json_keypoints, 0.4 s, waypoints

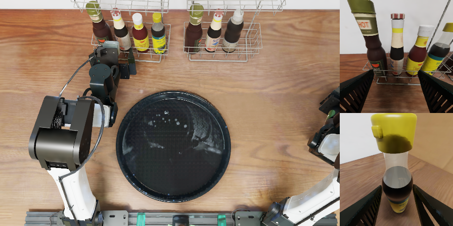R 375 -513 91, 77 -56 -29, -59 -81 1, 62. L 515 203 117, 98 -7 -21, -7 -100 1, 91. Camera 28 30 896, 34 1 -94, 0 -100 0
{"right": {"points": [282.7, -444.9, 125.6, 399.4, -479.5, 90.2, 351.4, -545.6, 90.8]}, "left": {"points": [398.1, 212.0, 142.0, 511.3, 148.2, 117.6, 519.1, 258.8, 116.9]}}

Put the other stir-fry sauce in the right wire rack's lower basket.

{"right": {"points": [282.5, -445.7, 126.3, 399.2, -480.7, 91.8, 351.5, -546.2, 91.9]}, "left": {"points": [337.2, 215.7, 159.0, 450.0, 151.6, 132.8, 457.9, 263.1, 132.4]}}
